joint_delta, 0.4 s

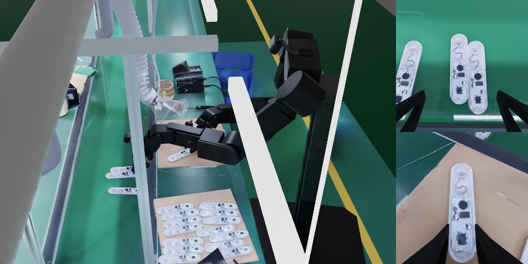R joints -9 9 21 -90 -14 24 52, 422 -40 13, 50 50 -71, 70 -71 0, 33. L joints 38 9 -9 52 -2 26 -54, 627 119 39, 58 14 -80, 23 -97 0, 94. Camera 163 1561 1213, 11 -82 -56, -99 -14 0

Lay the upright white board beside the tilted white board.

R526497490422499455558488 L561508483355565517568501
